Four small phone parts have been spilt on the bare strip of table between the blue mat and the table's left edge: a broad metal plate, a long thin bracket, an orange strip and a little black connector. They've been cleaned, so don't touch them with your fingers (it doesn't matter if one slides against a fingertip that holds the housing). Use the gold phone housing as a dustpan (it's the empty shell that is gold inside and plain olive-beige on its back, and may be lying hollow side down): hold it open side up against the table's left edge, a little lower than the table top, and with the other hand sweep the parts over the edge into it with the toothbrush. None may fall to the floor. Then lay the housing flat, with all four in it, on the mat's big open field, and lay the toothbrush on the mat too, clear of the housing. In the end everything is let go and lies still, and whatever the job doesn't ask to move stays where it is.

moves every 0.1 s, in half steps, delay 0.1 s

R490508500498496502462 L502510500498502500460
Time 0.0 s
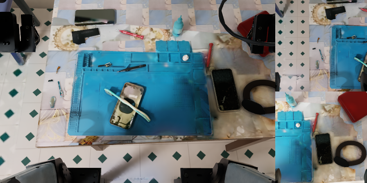C568 R569603319501587549600501496098 L434605322499588547600500502098

R478516500496492503462 L504518499496504501460
R451534500495482505480 L505534497490506502460
R428546498492474510500 L508542498491510504469
R399564496491464514500 L512558498487514505479
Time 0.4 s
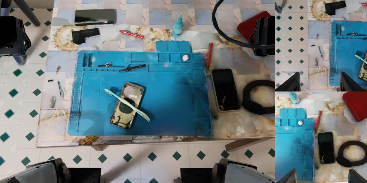C568 R565607319498589546600502501061 L435609321500591542600499501042

R379572498489456518500 L514568499485518505494
R361584499488450523500 L512574500483520507500
R353586501489448525500 L513576502484520509500
R350590504487446525500 L513580504484522509500
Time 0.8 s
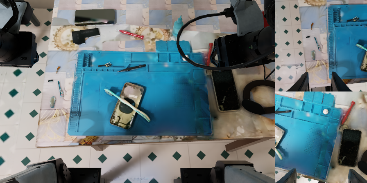C568 R547621318482592535596510525061 L438622318503595530600499494028

R348592506485444527500 L511584506481522508500
R347594508483444528500 L511584506481522508500
R346594504483444528500 L511584506481522508500
R344592503486442529500 L513586504481522508500
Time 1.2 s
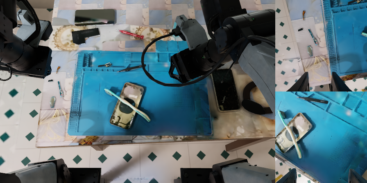C568 R527636318466592519586522547061 L440634317503598519599500485028

R343592499486440529500 L513586502481522506500
R353588497487444529500 L511580502483520506500
R360584493487448527500 L509572502483520506500
R384570493493464524500 L507558505487516507500
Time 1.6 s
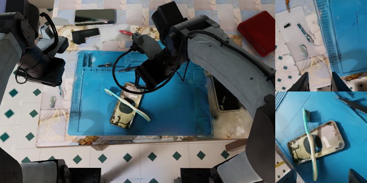C568 R502655317454589495563537568061 L443650316503600505597498474028

R405556495498476521500 L507548503491514506500
R434536495501488516500 L504534501493510504500
R454528493500494512500 L502524500495508503500
R473522489495498507500 L500516500496506503500
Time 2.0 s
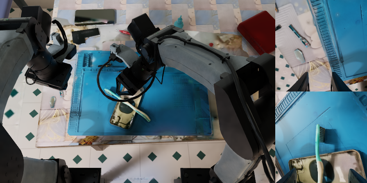C568 R488665318449585489551541575061 L444657316501600499595498469028

R485516487493498504500 L502510498496506503500
R491510485491498504500 L501506496496506501500
R493508483490498502500 L501506496496506501500
R494508481490498502500 L501506496
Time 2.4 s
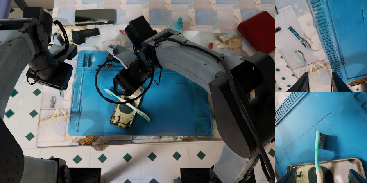C568 R486666318447584490551541576061 L444658317501600499595499468028

R496508480490498502500 L501504496
R496508482490498500500 L501504496
R497506486492498500500 L501502496
R500504492 L499502496
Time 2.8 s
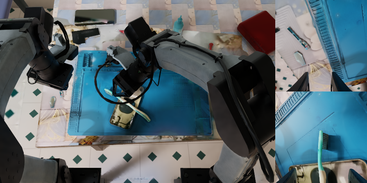C568 R486667317446584488550543575061 L444658317501600498594499467028

R501498496 L499500496
R502496498
hold
hold
